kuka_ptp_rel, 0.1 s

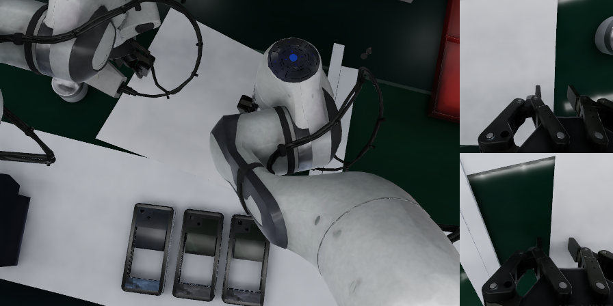R joints 22 40 3 -102 -2 142 35, 598 -34 14, 0 0 -100, 18 98 0, 46. L joints -2 34 -1 -105 -1 139 11, 643 266 53, -1 -2 -100, 25 97 -3, 45. Camera 346 -15 898, 20 5 -98, 24 -97 0

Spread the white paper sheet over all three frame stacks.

R: GRIP(45.2)
L: PTP_REL {A1 -0.02, A2 0.41, A3 0.03, A4 0.12, A5 0.00, A6 0.29, A7 -0.01}
